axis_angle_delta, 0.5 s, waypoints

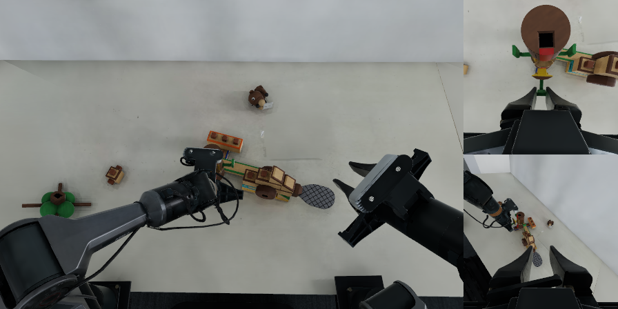R 186 -180 365, 66 41 -63, 68 -68 27, 29. L 245 62 108, 32 -1 -95, -8 -100 -1, 15. Camera 2 2 849, 42 1 -91, 1 -100 0

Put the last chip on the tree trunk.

right position: 0.0 0.0 0.0; rotation: 0.78 0.11 -0.62 0.3; gripper: 2.9
left position: 0.8 -0.2 0.1; rotation: -0.80 -0.59 -0.10 1.5; gripper: 0.0
